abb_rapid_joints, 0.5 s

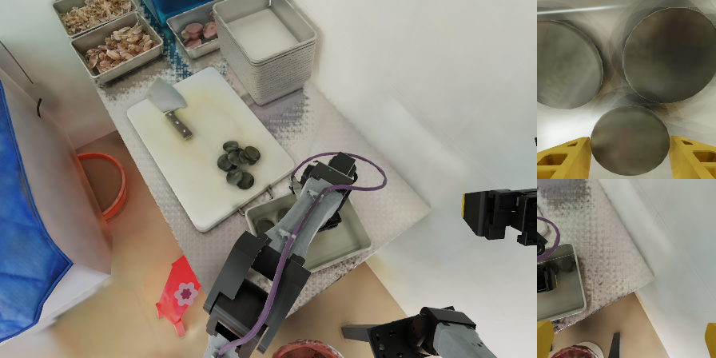R joints -21 58 98 -90 -5 -11, 176 -279 357, 63 -14 -76, -15 -99 5, 93. L joints -46 124 96 -63 -1 -51, 284 -63 28, -1 3 -100, 9 -100 -3, 45. Camera 93 85 750, 43 -10 -90, -22 -97 0
T_ROB_R: MoveAbsJ [-20.7,58.2,97.8,-89.7,-5.3,-11.0], vmax, fine, tool0;
T_ROB_R: g_MoveTo 93.0;
T_ROB_L: MoveAbsJ [-46.0,124.5,95.9,-62.6,-0.7,-51.4], vmax, fine, tool0;
T_ROB_L: g_MoveTo 45.1;

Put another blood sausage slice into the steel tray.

T_ROB_L: MoveAbsJ [-46.0,126.3,96.2,-62.9,-0.6,-51.4], vmax, fine, tool0;
T_ROB_L: g_MoveTo 40.0;
